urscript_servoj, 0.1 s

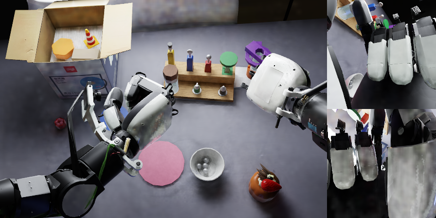R joints -25 -49 48 -84 -12 -15, 465 -192 114, 4 1 -100, -75 -66 -4, 12, tips 40 89 66, 43 52 70, 22 73 5, 37 71 -9, 48 71 -25. L joints 40 -64 47 152 36 -2, 485 109 143, 58 22 -78, 40 -92 4, 23, tips 45 -96 69, 44 -46 72, 22 -72 11, 34 -72 -3, 47 -70 -18. Camera 136 -7 712, 47 7 -88, 1 -100 -8
servoj([-0.4373, -0.8627, 0.8293, -1.4649, -0.2111, -0.2573]) # right
rq_move(223) # right
set_thumb([0.040, 0.089, 0.066]) # right
set_index([0.043, 0.052, 0.070]) # right
set_middle([0.022, 0.073, 0.005]) # right
set_ring([0.037, 0.071, -0.009]) # right
set_little([0.048, 0.071, -0.025]) # right
servoj([0.6909, -1.1110, 0.8130, 2.6583, 0.6349, -0.0346]) # left
rq_move(192) # left
set_thumb([0.045, -0.096, 0.069]) # left
set_index([0.044, -0.046, 0.072]) # left
set_middle([0.022, -0.072, 0.011]) # left
set_ring([0.034, -0.072, -0.003]) # left
set_little([0.047, -0.070, -0.018]) # left

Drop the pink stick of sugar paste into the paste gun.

servoj([-0.3986, -0.9404, 0.7865, -1.5176, -0.4180, -0.3408]) # right
rq_move(234) # right
set_thumb([0.040, 0.090, 0.066]) # right
set_index([0.043, 0.051, 0.070]) # right
rq_move(175) # left
set_thumb([0.045, -0.095, 0.069]) # left
set_index([0.044, -0.047, 0.072]) # left
